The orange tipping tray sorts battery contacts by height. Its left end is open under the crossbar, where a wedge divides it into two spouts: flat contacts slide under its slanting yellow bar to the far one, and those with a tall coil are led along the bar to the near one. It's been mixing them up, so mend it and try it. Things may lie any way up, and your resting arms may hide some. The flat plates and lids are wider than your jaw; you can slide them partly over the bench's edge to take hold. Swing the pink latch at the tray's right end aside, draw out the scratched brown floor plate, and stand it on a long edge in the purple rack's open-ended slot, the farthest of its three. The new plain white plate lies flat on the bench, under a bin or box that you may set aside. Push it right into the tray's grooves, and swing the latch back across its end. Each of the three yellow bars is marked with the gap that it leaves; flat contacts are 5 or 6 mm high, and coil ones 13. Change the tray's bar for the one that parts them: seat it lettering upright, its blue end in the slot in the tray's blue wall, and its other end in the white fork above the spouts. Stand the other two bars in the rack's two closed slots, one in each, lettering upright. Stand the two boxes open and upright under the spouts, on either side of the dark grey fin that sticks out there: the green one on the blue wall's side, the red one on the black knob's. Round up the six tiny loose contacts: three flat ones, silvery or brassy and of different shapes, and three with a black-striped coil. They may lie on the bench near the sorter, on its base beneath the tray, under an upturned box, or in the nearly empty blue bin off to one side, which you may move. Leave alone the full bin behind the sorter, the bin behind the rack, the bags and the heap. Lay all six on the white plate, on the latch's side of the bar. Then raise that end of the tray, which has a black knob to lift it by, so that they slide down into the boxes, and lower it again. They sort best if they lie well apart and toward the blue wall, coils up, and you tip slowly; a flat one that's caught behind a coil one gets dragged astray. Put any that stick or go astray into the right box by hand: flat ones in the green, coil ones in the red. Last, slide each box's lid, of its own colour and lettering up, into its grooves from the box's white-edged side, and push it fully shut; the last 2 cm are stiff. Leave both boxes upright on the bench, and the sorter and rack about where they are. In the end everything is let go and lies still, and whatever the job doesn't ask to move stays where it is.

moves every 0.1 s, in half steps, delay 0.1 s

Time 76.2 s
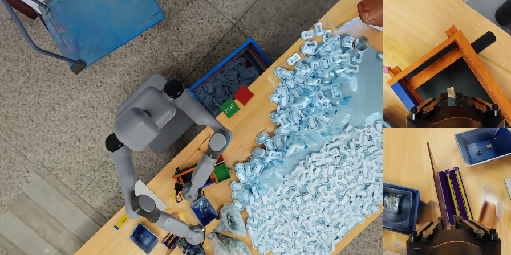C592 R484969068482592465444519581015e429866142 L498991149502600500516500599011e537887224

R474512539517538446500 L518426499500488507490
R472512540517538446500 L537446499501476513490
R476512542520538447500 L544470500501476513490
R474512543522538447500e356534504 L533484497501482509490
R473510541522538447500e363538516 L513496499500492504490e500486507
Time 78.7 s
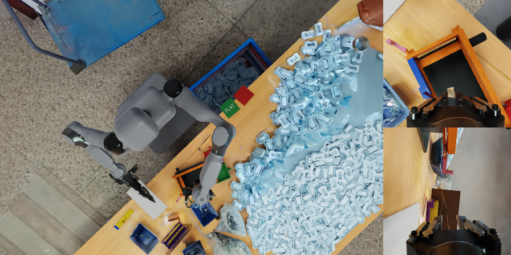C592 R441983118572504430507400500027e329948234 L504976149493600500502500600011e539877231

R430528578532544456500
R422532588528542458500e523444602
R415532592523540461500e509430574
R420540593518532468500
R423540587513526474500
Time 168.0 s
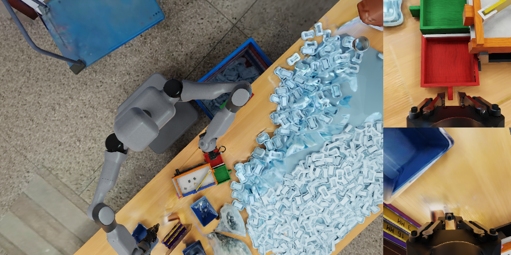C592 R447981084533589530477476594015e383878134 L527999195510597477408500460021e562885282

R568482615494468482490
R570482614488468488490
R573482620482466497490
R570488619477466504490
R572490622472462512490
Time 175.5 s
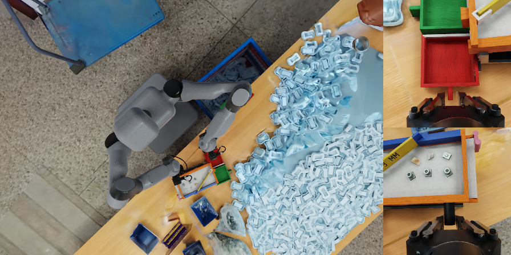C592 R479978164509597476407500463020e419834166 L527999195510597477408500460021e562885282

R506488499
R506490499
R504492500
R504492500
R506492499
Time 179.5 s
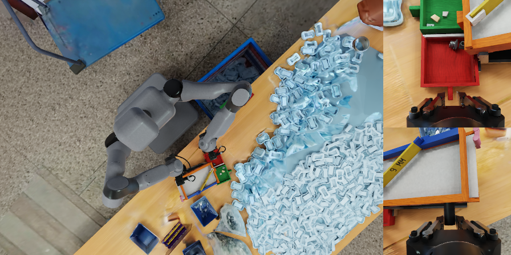C592 R483968166509597476407500463020e414832167 L527999195510597477408500460021e562885282

R503496498
R503496498
R503496498
R503496498
R503498498
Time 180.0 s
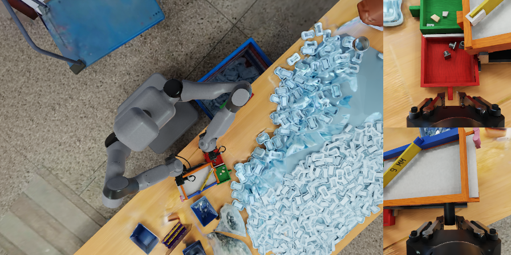C592 R483968166509597476407500463020e414832167 L527999195510597477408500460021e562885282

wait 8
R495510496
R491520493
R486530492
R486534492
R486538492
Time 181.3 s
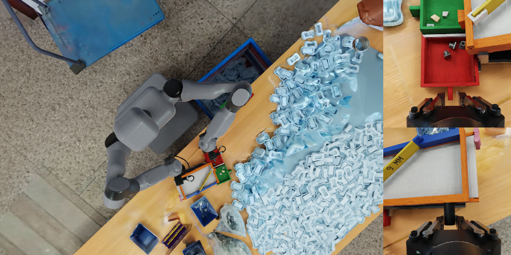C592 R481972165509597476407500463020e415833166 L527999195510597477408500460021e562885282

R487538494
R490538494
R490538494
R492536495e531510498
R494536497e533508501
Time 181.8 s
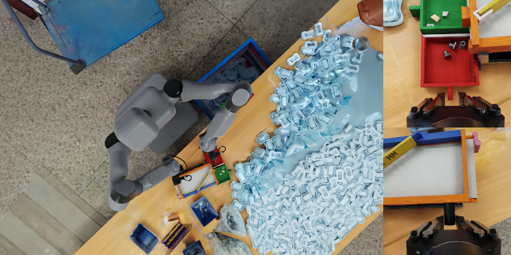C592 R478983164509597476407500463020e420837162 L527999195510597477408500460021e562885282

R495528496
R498520497
R499514498
R499512498
R499508498500500500517
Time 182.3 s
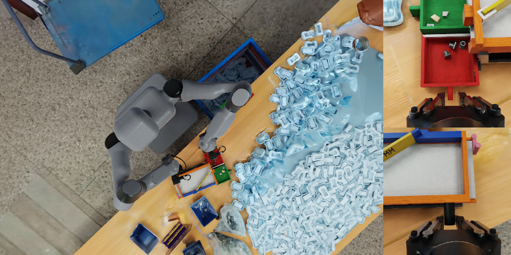C592 R477987164509597476407500463020e425839162 L527999195510597477408500460021e562885282

R499502498500500500517
R500500500500500500514
R494504506
R492504507
R492504507
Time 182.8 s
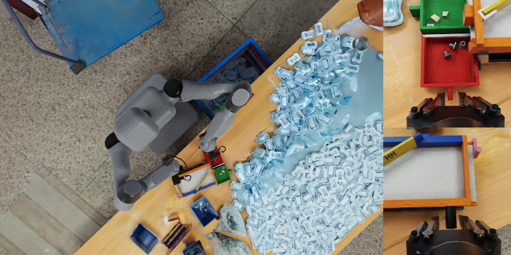C592 R478988163510596475407501464035e425839162 L527999195510597477408500460021e562885282

R491504508
R491504508
R492504507
R491504508
R491504508
R491504508
R491504508
R491504508
R494504506
R496502505
R498502504
R498502504
R498502504
R498502504
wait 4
R499480505 L500500500500500500479
R496460509 L500500500500500500479
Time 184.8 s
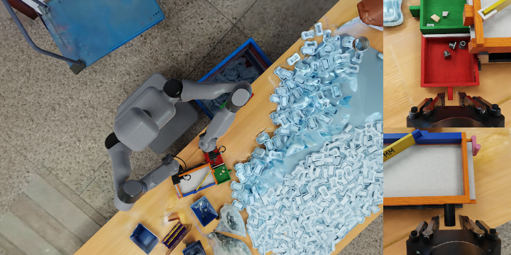C592 R477988164509597476407500463035e425839162 L527999195510597477408500460017e562885282

R499450510 L500500500500500500488
R497452511 L500500500500500500492
R499470505 L500500500500500500492
R503488501 L500500500500500500491
hold
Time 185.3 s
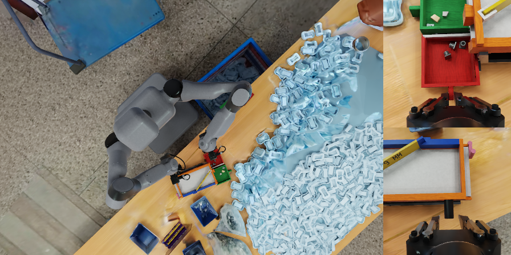C592 R476979166510597476407500463035e417834166 L527999195510597477408500460009e562885281

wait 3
L500502500506500503491
L501502502516500507491
L503500501525498511491
L503500501528498512491
L505500497524498509491
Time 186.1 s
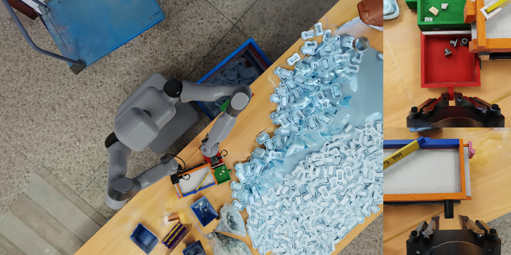C592 R476978166510597476407500463035e417834166 L526999197504599490408500460009e561883276

L504500495518498508491e482470446
L506496510508498502491e485464483
L508490525499498498491
L506486550497502499491
L504486562
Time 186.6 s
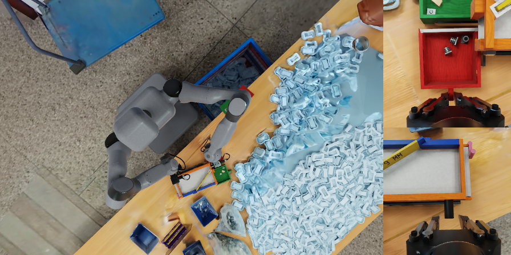C592 R476978166510597476407500463035e417834166 L527999200501600500409501460009e558877271

L508490558500512500491e494470552
L515492545500522500491e489464537
L526492533500528500491
L528494528500528500491
L542490536502536496491e434388467
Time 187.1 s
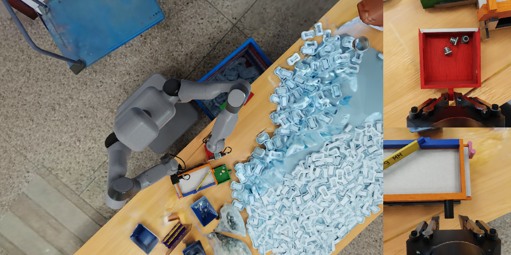C592 R476978166510597476407500463035e417834166 L530999211499600499403499476009e555868281

L548490542502546496491e442410481
L554490540502550496491
L547492533502550499491
L548494523500554500491e484478512
L550494517499558498491e473466490
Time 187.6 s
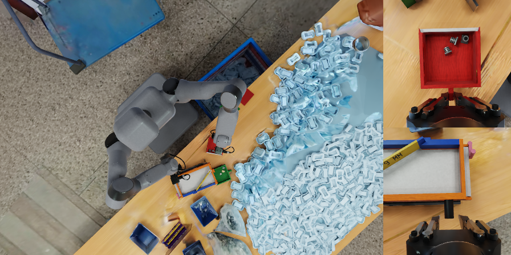C592 R476978166510597476407500463035e417834166 L540997220499600500402500522009e546853279

L552494513501562497491
L550494506500564500491
L545496497499564498491e483486475
L540496493499564498491e487488473
L529496490502566499491
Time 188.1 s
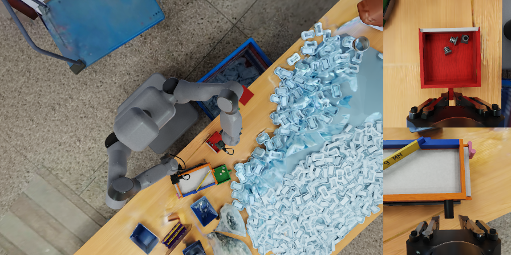C592 R476978166510597476407500463035e417834166 L551997222499600499433500574009e542848275

L526498485501564497491
L513500478500564500491
L505500476500564500491
L499500470500566500491
L491500468500566500491e503508482
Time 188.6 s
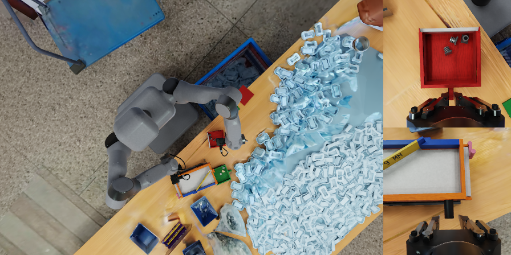C592 R476978166510597476407500463035e417834166 L555996217499600500494500600009e540847269

L483500464499566498491e504510484
L474500460498566501491
L467498459498566501491
L465500460498566501491
L455500459500566500491
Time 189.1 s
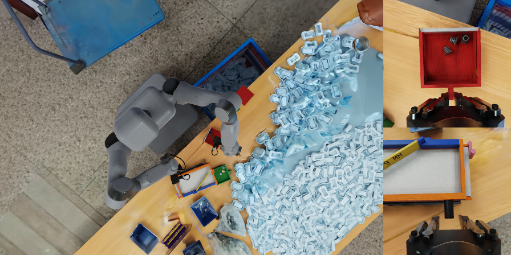C592 R476978166510597476407500463035e417834166 L550996209500600500548500588009e540849264

L451502459500566500491
L443500459498568501491e508518482
L440502461501568502491e510522482
L434504462500564504491
L434506460499564503491
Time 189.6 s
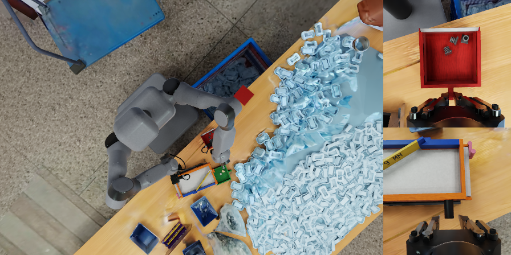C592 R476978166510597476407500463035e417834166 L538997199500600501590499543009e541852258

L447512469498552501491
L453518475501540502491
L472522491501522502491e487506466
L489522493498506501491e484500470
L504512500501500497517
